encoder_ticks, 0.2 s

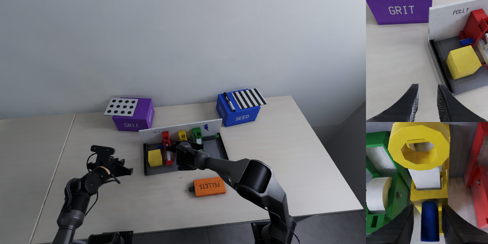R joints 53 118 -83 -49 46 -94, 384 6 108, 67 -4 -74, 4 100 -2, 30. L joints 3 55 -35 -21 33 29, 266 272 206, 69 -15 -70, -22 -98 0, 21. Camera -77 17 874, 62 -1 -79, -6 -100 -3
2648,3392,1098,1493,2568,973,30,2077,2673,1650,1810,2428,2380,21

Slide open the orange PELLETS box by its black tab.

2655,3375,1100,1499,2578,969,31,2077,2673,1650,1810,2428,2380,23
